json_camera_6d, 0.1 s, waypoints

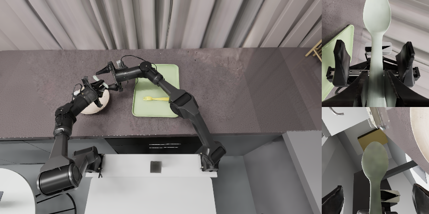R -287 -130 830, -97 24 0, 18 75 64, 79. L -271 -109 796, 44 -65 62, -18 -74 -64, 18. Camera 829, 1 -49 -87
{"right": {"position": [-0.287, -0.130, 0.830], "rotation": [-0.155, -0.617, 0.772, 0.183, 0.750, 0.636], "gripper": 0.079}, "left": {"position": [-0.271, -0.109, 0.796], "rotation": [-0.880, -0.167, 0.445, -0.184, -0.744, -0.643], "gripper": 0.018}}

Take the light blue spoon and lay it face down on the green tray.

{"right": {"position": [-0.286, -0.129, 0.814], "rotation": [-0.187, -0.637, 0.748, 0.159, 0.732, 0.663], "gripper": 0.080}, "left": {"position": [-0.270, -0.112, 0.788], "rotation": [-0.873, -0.171, 0.457, -0.198, -0.733, -0.651], "gripper": 0.005}}
